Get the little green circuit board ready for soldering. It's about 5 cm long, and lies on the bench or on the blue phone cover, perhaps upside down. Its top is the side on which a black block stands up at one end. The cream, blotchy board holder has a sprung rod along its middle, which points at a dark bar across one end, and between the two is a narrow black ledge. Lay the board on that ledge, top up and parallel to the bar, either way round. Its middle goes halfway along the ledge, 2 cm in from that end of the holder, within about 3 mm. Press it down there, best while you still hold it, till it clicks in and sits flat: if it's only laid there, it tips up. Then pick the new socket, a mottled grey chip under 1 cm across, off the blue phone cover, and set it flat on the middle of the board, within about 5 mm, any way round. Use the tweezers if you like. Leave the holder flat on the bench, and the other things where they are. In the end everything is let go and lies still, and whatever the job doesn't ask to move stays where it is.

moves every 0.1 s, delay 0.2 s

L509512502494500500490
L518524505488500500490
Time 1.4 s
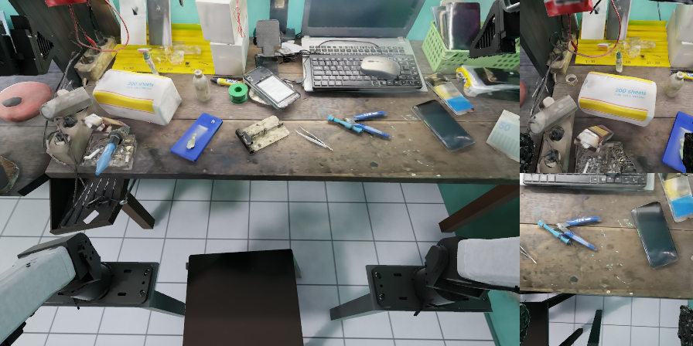C559 R589565340500587549600500500094 L413563345501554584600501498094

L523533506484500500494
L521538505481497500488
L517540504480494500489
L516539502481494501494
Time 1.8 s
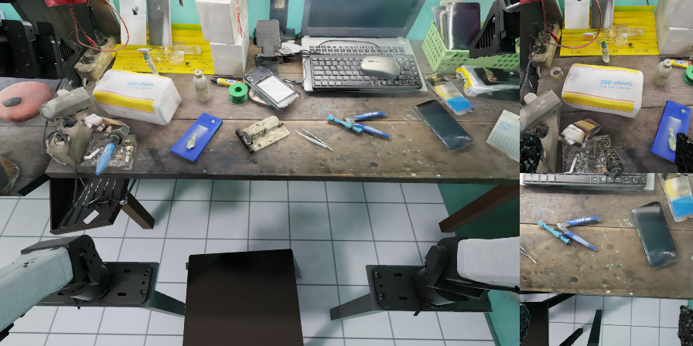C559 R589565340500587549600500500094 L420569347505561579600502492082

L516535501482493501489
L517535502482494501489
L517534502482494501494
L518532503482494501488
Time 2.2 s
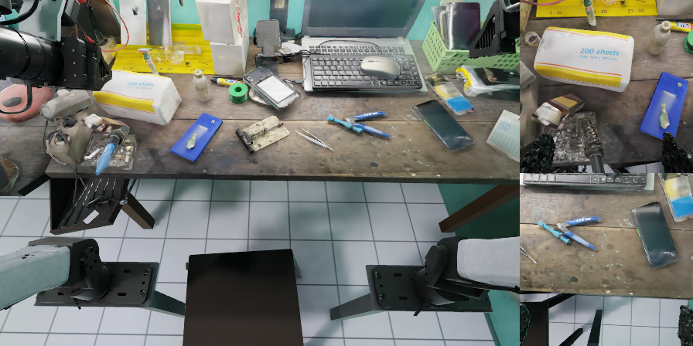C559 R589565340500587549600500500094 L428582349505576564600501491066

L520529504483495501489
L520526505484495501494
L520527504483495501489
L521528503483496501489
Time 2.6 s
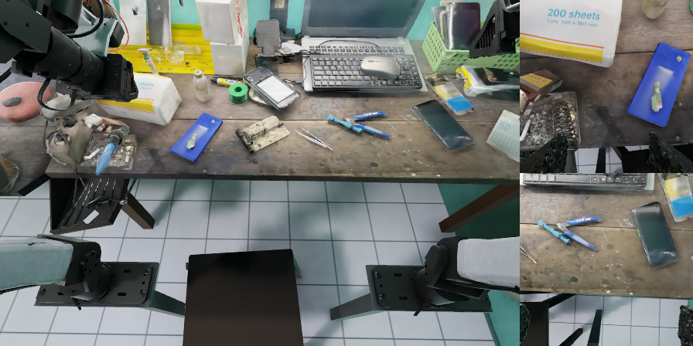C559 R589565340500587549600500500094 L436595351504588548600500492052

L520528503483496502494
L521530502482497502493
L522530501481497502493
L522529500482497501500
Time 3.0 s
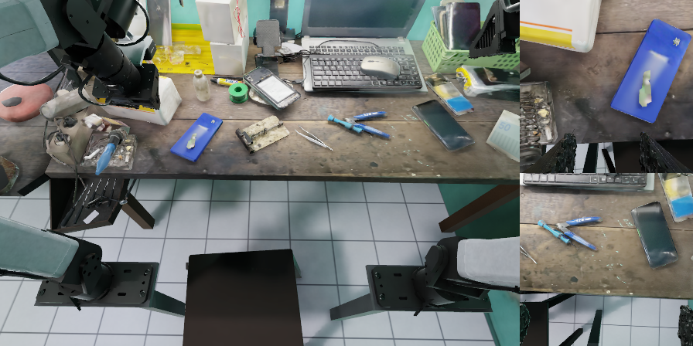C559 R589565340500587549600500500094 L444605354502595531600500493040

L522532498481497501500
L521533496480497500500
L520532495480498500500
L515522492484498500500
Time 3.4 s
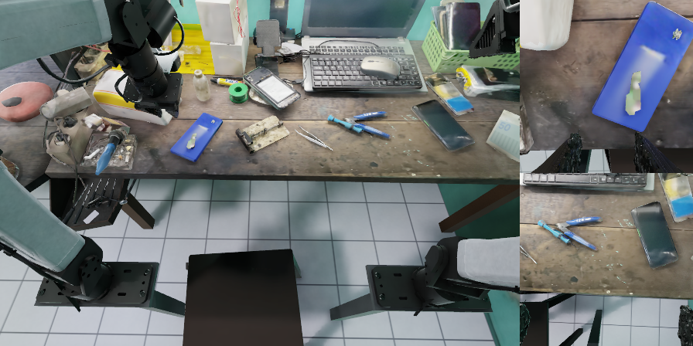C559 R589565340500587549600500500094 L451616357500599516600501494035

L510518490486498500500
L506516489487499500500
L505518490488499500500
L503518489488499500500
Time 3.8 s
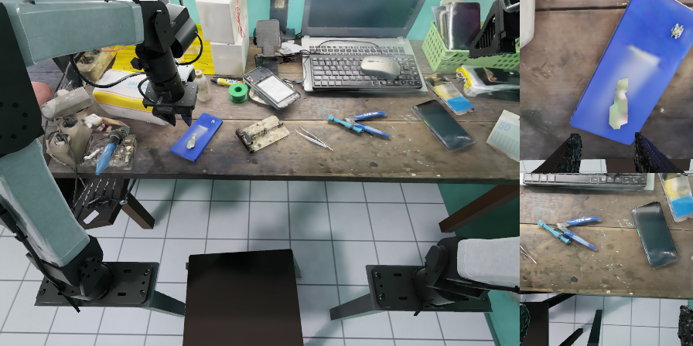C559 R589565340500587549600500500094 L455624358500600505600501494035

L503514489489499500500
L503511491490499500500
L502510491491499500500
L501510491491499500500
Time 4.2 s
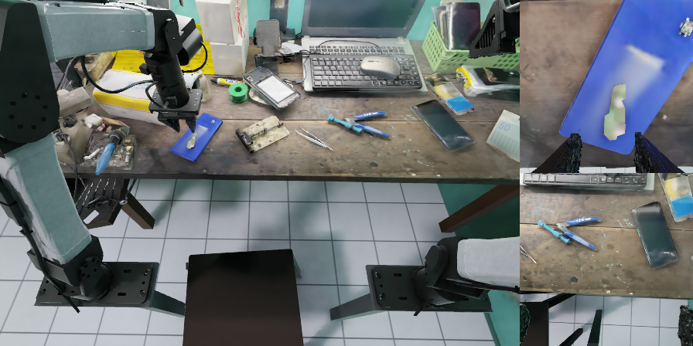C559 R589565340500587549600500500094 L456630358500600498600500494035

L501510490491499500500
L501509491491499500500
L501506491492499500500
L501503492493499500500
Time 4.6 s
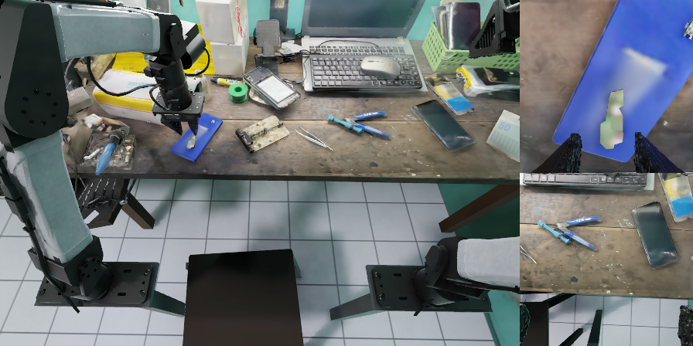C559 R589565340500587549600500500094 L457633357500600495600500494035

L501501491494499501500
L500501491494499501500
L499501491494499501500
L499501491494499501500
L499502491494499501500
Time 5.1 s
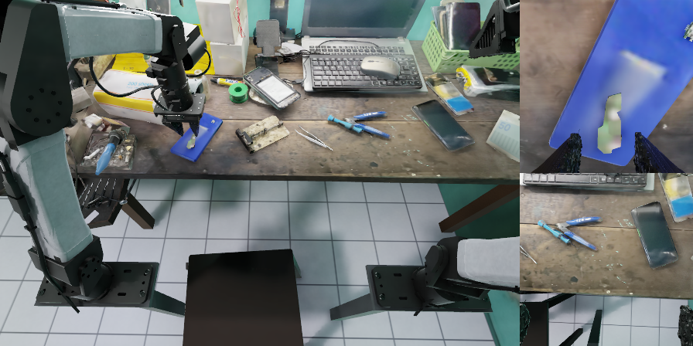C559 R589565340500587549600500500094 L457633358500600494600500494035

L499501492495499501500
L499500494497499500500
L500500497
L500499499
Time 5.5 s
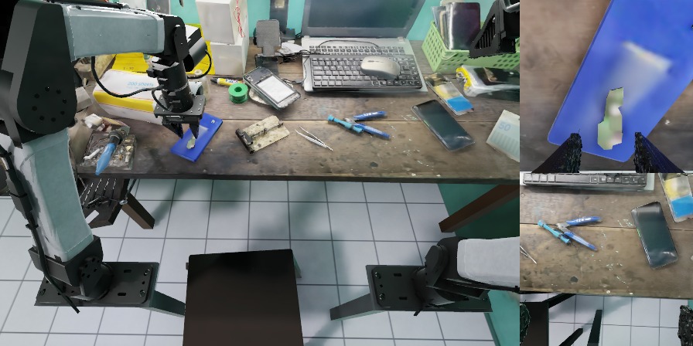C559 R589565340500587549600500500094 L457634356499599490600500495035

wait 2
L502504499500501500500
L503507499
L503508499
L503511499
L503514499
L503514499
L503513499
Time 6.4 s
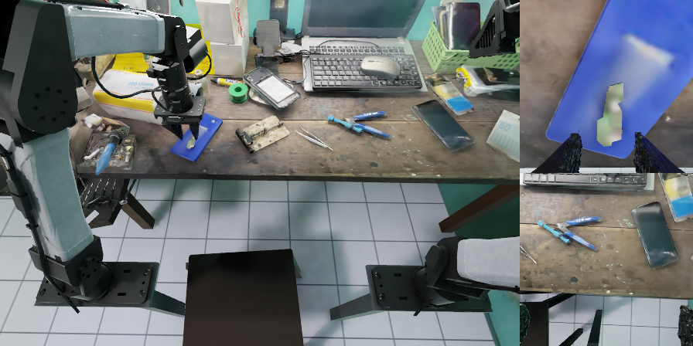C559 R589565340500587549600500500094 L457634355500599488600500496035

L503511499
L503510500
L503510500
L502513500
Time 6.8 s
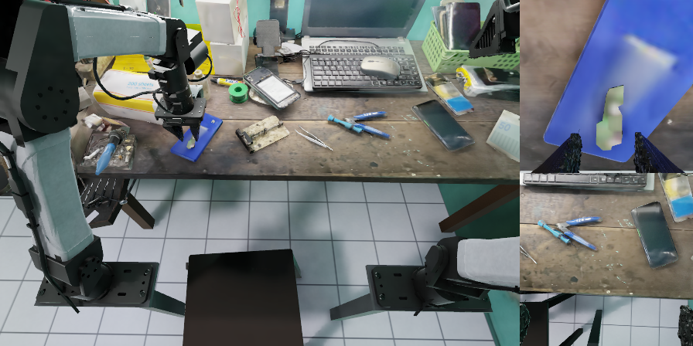C559 R589565340500587549600500500094 L457635355499599488600500496035

L502514500
L501512501
L502507502
L501504502
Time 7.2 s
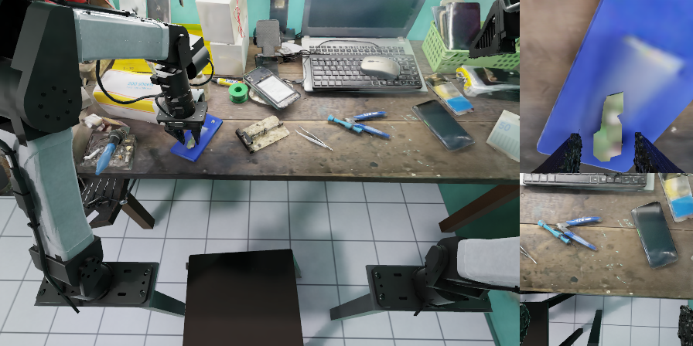C559 R589565340500587549600500500094 L457638355499599487600500495035

L501503502
L501503501
L501503501
L501503501
L501503501
L501503501
L501503500
L501500500501501500493
L501497500501501500493
L500497500501501500468
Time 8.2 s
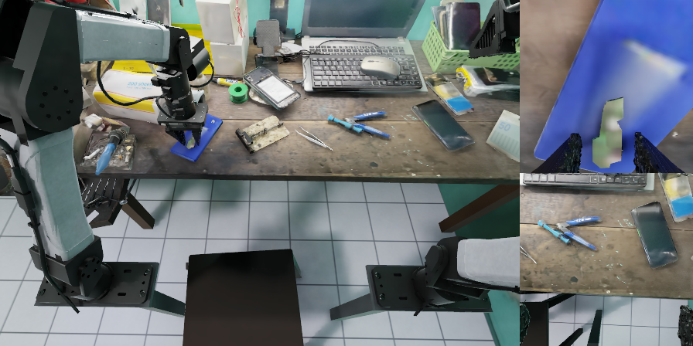C559 R589565340500587549600500500094 L457639355499599488600500495034

L499497501501501501471
L499497501501501501484
L498497501501501501484
L498497501501501501484
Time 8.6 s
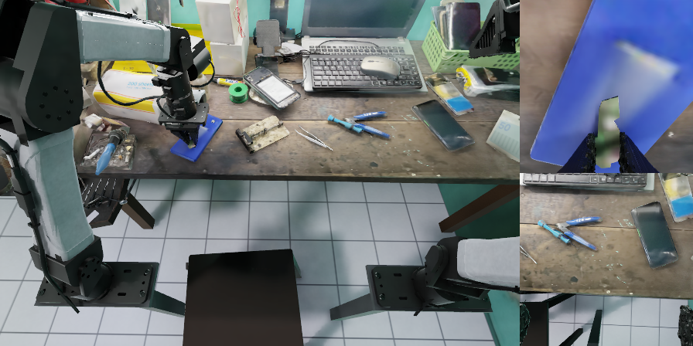C559 R589565340500587549600500500094 L458639355500599488600499495017

R486505502 L499485501502502499490
R472511504 L499473501504503497490
R465514506500500501500 L499465501505504495490
R469510506500502507495 L500457501508507489490
R473506507499504514495 L502452500511510484490
R472506507497504519495 L503454498513513480490
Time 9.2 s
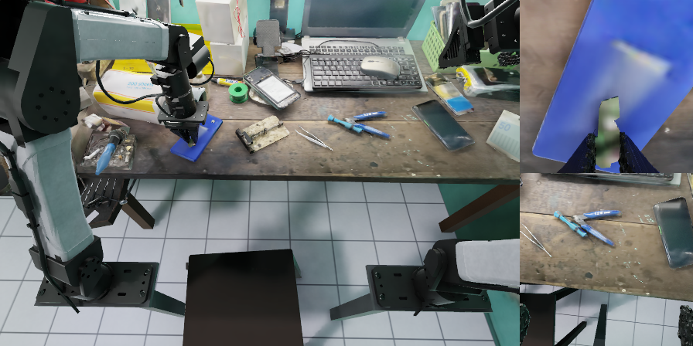C559 R579570341495589545600502506093 L459636355502600490600498493017

R465511508495501523500 L506458500514513478490
R460515508493498525500 L512461504516514477490
R457515508492497526500 L517462505517515476490
R456512508493497527494 L521462506518515475490
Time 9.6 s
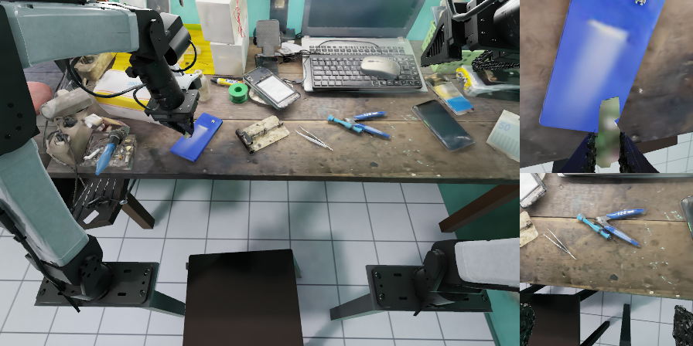C559 R572572342484589542599516503088 L459626353517598498597483483017

R455511508493497528494 L523462506519515475490
R455511507493496528495 L526462507520515474490
R454510507492496528500 L527463507521515474490
R454509508492496528500 L529464507521515474490
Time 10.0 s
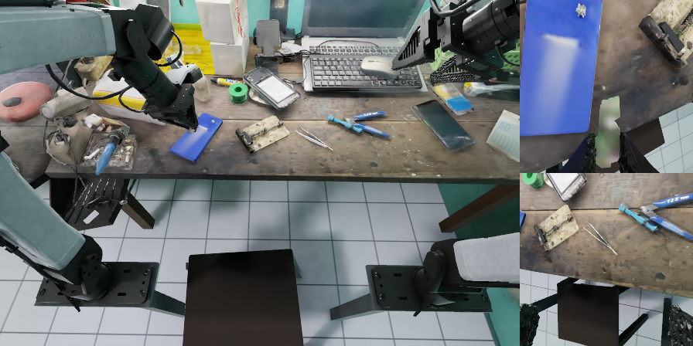C559 R561577344463586534592539503082 L464620352537593506589466469017

R454508508493496528500 L531464508522515473490
R455507507493496529494 L532464508522515473490
R455506507493496529494 L532463508523515473490
R455505507493496529494 L532461508524515472490
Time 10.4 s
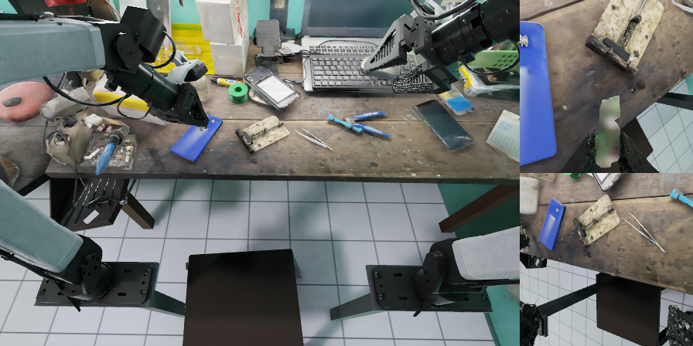C559 R550582346443578526581559501079 L471616351557582510576453454017

R455504508493496529500 L533459508525515472490
R456504507493496529500 L534458507525515472490
R457502508493496529500 L534456507526515472490
R457501507493496529500 L534455505526515471490
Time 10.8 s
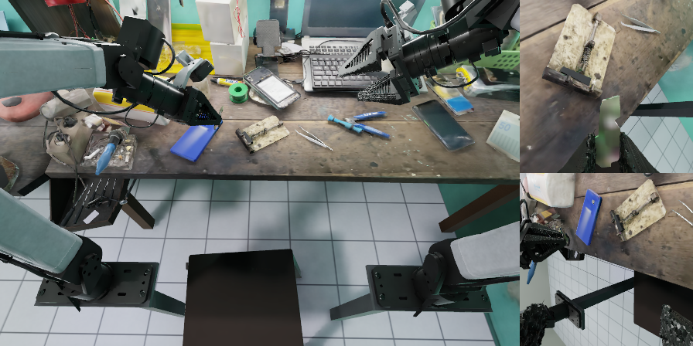C559 R538587347425564518565576498072 L479614351574566512559445441017

R458499508493495530500 L534455503526516471490
R458498507493495530500 L534455502525516471490
R459497507493495530500 L533458502523516472490
R470492505496495523500 L524467502518512479490
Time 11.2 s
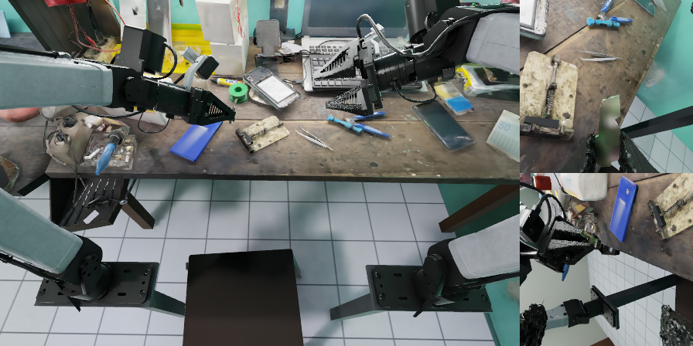C559 R526592349412546512545589491072 L487608351588545513539445426017

R473488505498495521500 L520470501516511480490
R475485506499495520500 L518470500516510481490
R474491502498495519500 L518472499515510482490
R481492500499495515500 L513475498513508486490
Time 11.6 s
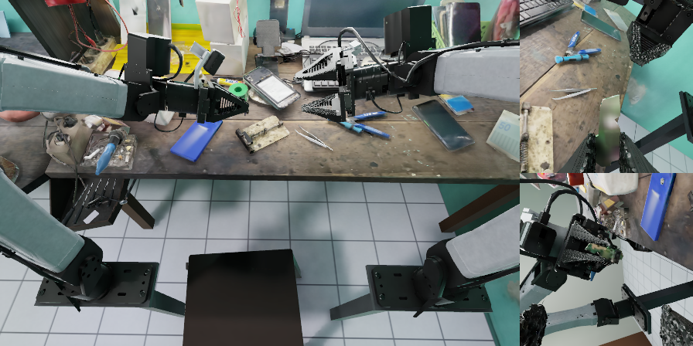C559 R517594351404527509526595485072 L495603352596527508521450416017

R485489500500496513500 L511475499512507487490
R487486500502496512500 L509476499512507488490
R486490497501495511500 L509481498510507489490
R487494496500495509500 L508483497509506490490
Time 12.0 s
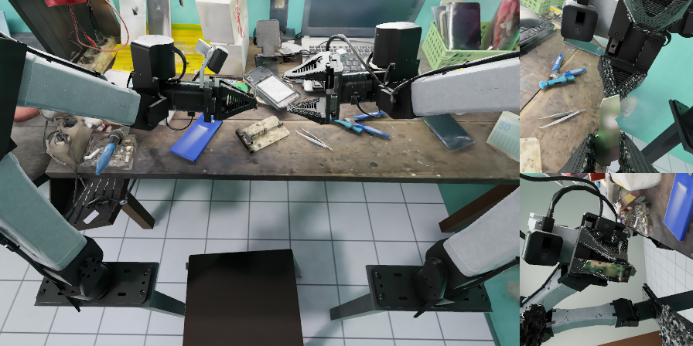C559 R512594352401515507514597482072 L499600352599515504511454412017

R489494496500496509500 L507482497510506491490
R490494496500496508500 L507482497510505491490
R490496495500496508500 L506483497509505491490
R492497495501497506500 L505485498508504493490
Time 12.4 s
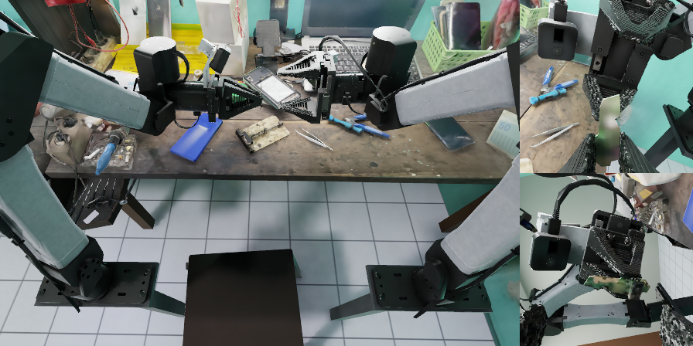C559 R508594353400506505505598480072 L502598352600507500503458409017

R495497495501497504500 L502486498507503495490
R498497495501498502500 L501486498506502496490
R499499496 L500488499506502497490
R499501496 L500489499505502497490
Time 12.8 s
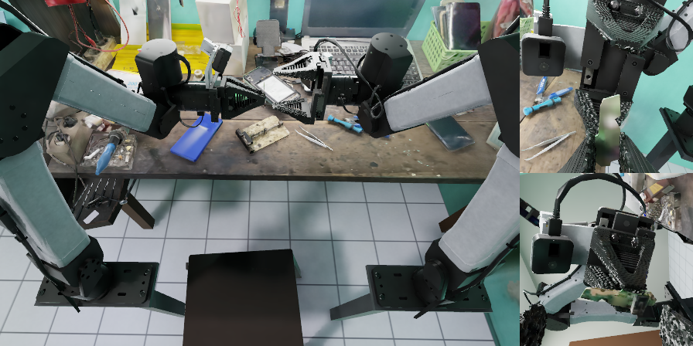C559 R506593352400502504501598480072 L503597351600504499500460408017

R499501496 L500490499505502497490
R499501497 L500491500504502498490
R499502497 L500494501503501499490
R499502498 L500496502
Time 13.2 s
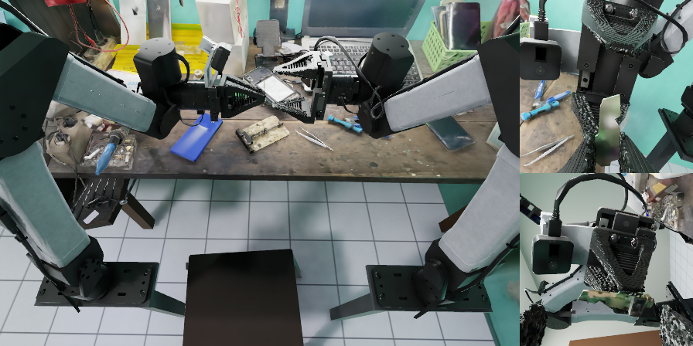C559 R506592352400501504500598481072 L503596351600502497498462407017

R500503499 L500496502
R500502500 L500496503
L500496503
L500496502
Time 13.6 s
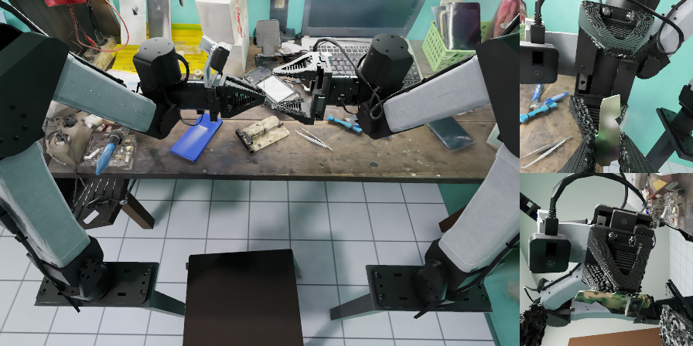C559 R506592351400501502501598481072 L503596350600502496497463407017

L500497502
hold
hold
hold
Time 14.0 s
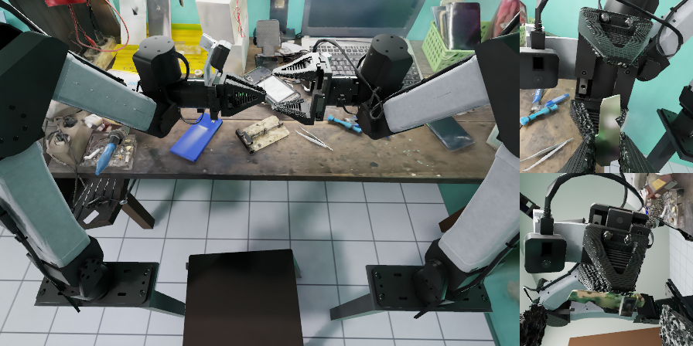C559 R506593351400501502501598481072 L503595351600501496497464407017

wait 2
R497500500
R494501499498500500500
R492501499
R491501499497500501500
R491500501497501501500
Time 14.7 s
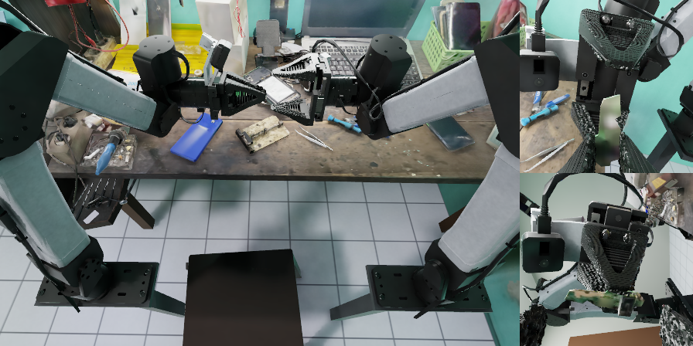C559 R505593351400501501501598480072 L503595351600501496497464407017

R491499502498502501500
R494496504
R496495505500503501500
R498495507501504501500
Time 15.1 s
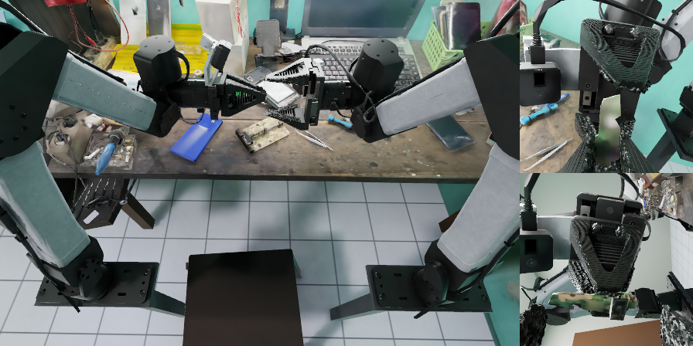C559 R502594349400501499502597476072 L503595351600502496497463407017

R499495507501504501500
R499495507502504501500
R499495506502503501500
R499496505502503501500
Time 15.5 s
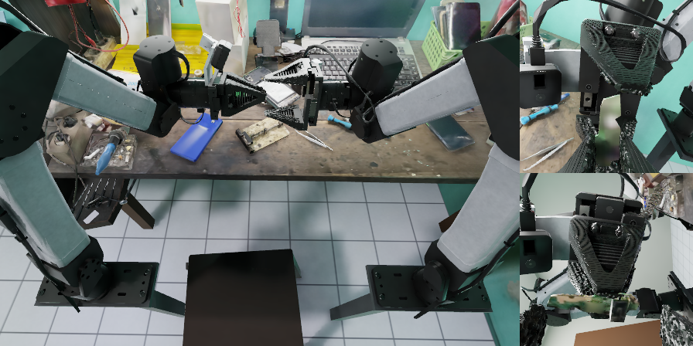C559 R502594349400501499501597475072 L503595351600502496497463407017

R499496504
R499496503
R499497501
R499498501
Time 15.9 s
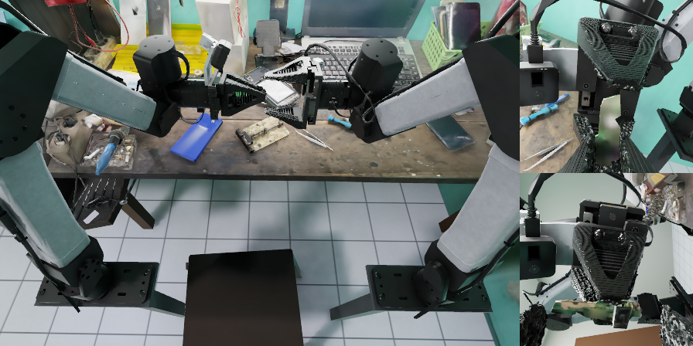C559 R502594350400501502500597476072 L503595351600502496497464407017

R499498500
R500498500
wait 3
R500497501500499500490
R499496501500499500490
R499498500500499500460
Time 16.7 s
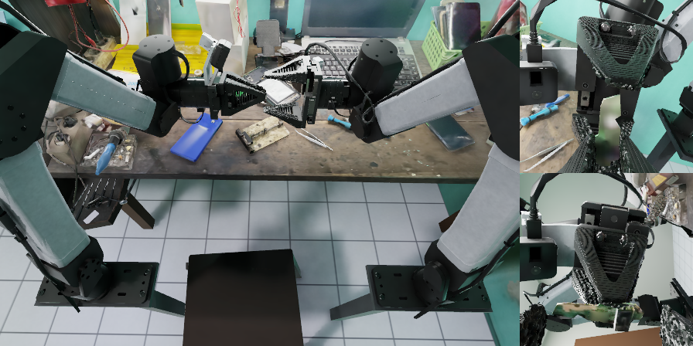C559 R502593350400500502500597477070 L503595351600502496497464407017

R500500499499499499460
R500500498499499499460 L500503499
R500501498499499499460 L500503499
R500501498499499499460 L500503500
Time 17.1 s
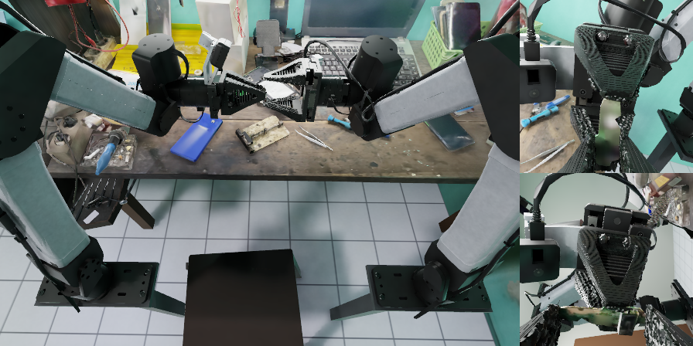C559 R501592351400500502500597477054 L503594351600501496497464407017

R500501498 L500502500500500500516
R500501498 L500502499500500500516
R500501498 L500502499500500500514
R500499498 L500502500
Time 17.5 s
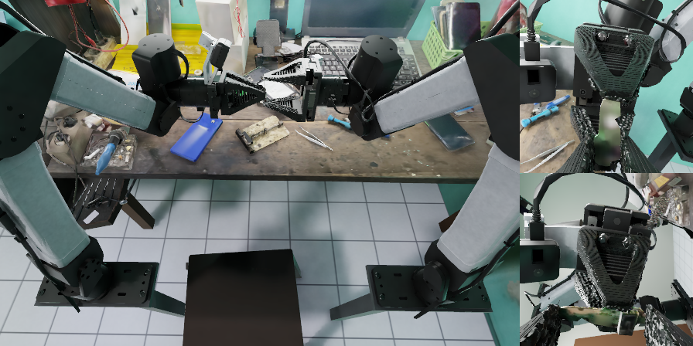C559 R501593351400501502500597477054 L503594351600501496497464407025

R500497498 L500502499
R500496499 L499502499
R505496498502500497490 L491502500
R511497499502500493490 L482502500500500502500
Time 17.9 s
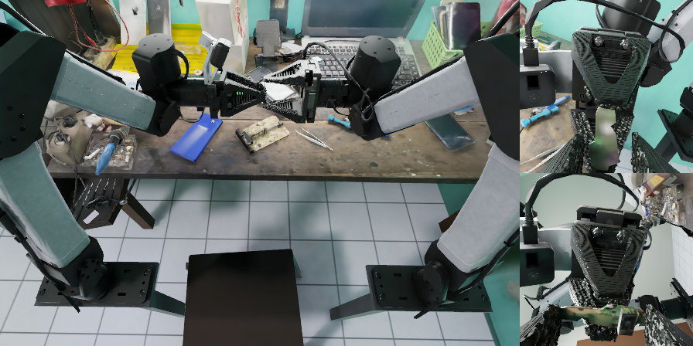C559 R501594351400502502501597475054 L503594351600501496497464407032

R507503501499503487490 L475503499500500507500
R501514504495505482490 L469503497499501512500
R497528507490508477490 L470503493498503517500
R496538509487511474490 L473505492497504521500
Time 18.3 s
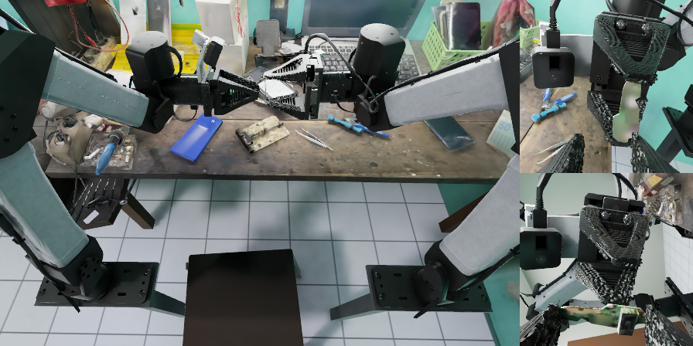C559 R502590350400509503508597479054 L497594353600506500502466406032

R495542506486511473490 L473509491495504524500
R497541506486512473490 L471514487493503528500
R498537507487512473490 L467515486493502531500
R499536508488513473490 L464513484493502532500
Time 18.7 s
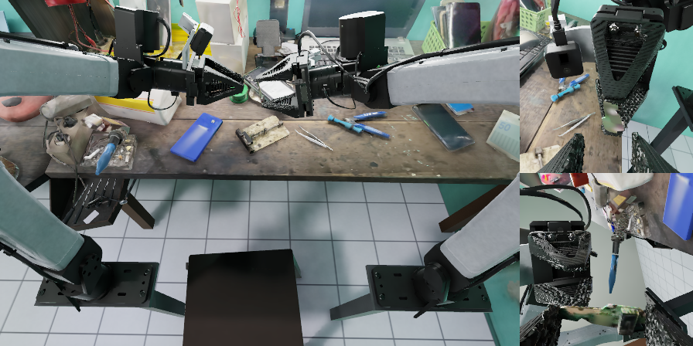C559 R499596353405529508525592469054 L492592355598521500506471405032

R499538508488513472490 L461514484491496530500
R500544508486513471490 L459519485488491526500
R501549509485513471490 L459521487486486523500
R503550508485513470490 L460514493488483521500
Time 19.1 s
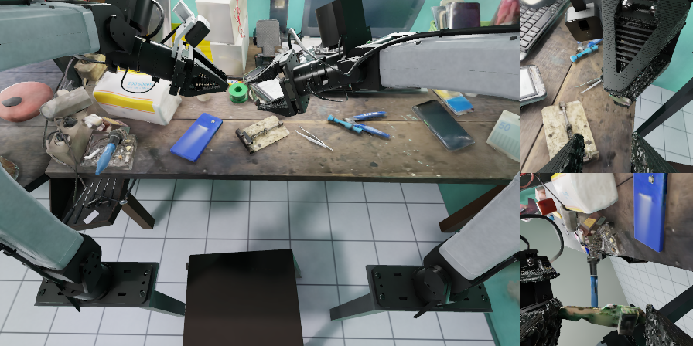C559 R495599354414550514541582460054 L483594356589546503517474405032

R504549507485514471490 L461511497490481520500
R504547506485515471490 L462510498489480519500
R506546505485515471490 L462511499489479519500
R507547504484516471490 L461512499488478519500
